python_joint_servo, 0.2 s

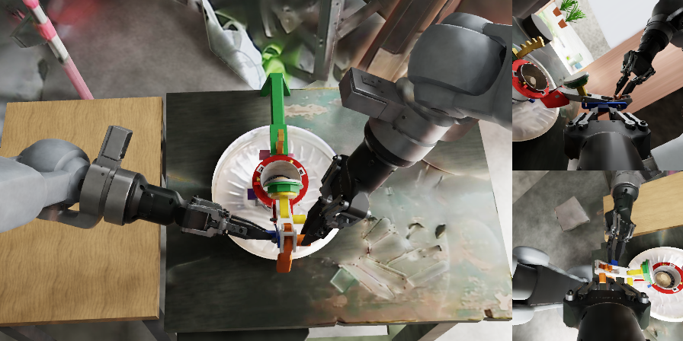R joints 52 70 -107 93 88 -22 -54, 369 19 202, -35 45 -82, 93 8 -36, 14. L joints -20 -36 107 -84 -111 13 68, 381 74 165, -14 -98 -15, -50 -6 87, 22. Camera 92 60 959, 43 4 -90, 8 -100 0
right.servo_j([0.911, 1.223, -1.861, 1.622, 1.528, -0.392, -0.936])
right.gripper.move(0.014)
left.servo_j([-0.358, -0.632, 1.860, -1.463, -1.931, 0.222, 1.189])
left.gripper.move(0.022)

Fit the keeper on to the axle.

right.gripper.move(0.000)
left.servo_j([-0.343, -0.644, 1.857, -1.441, -1.933, 0.214, 1.201])
left.gripper.move(0.000)
